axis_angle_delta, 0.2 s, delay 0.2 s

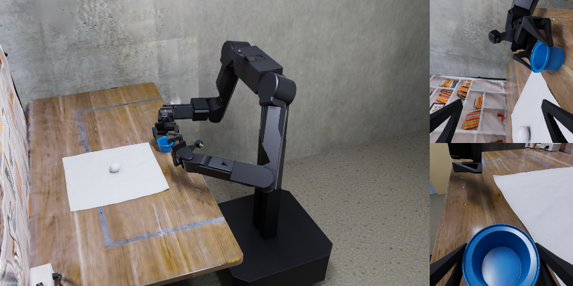R 512 -120 48, 31 88 -36, 94 -34 0, 80. L 524 30 136, 17 -99 -1, -17 -2 -99, 99. Base. Camera 950 1600 1243, -31 -77 -56, -93 37 0

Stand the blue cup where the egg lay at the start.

right position: 0.0 0.0 0.0; rotation: -0.74 -0.61 0.28 0.1; gripper: 10.0
left position: 0.0 0.0 -0.3; rotation: -0.06 0.98 0.18 3.6; gripper: 10.0
base: 0.0 0.0 0.0
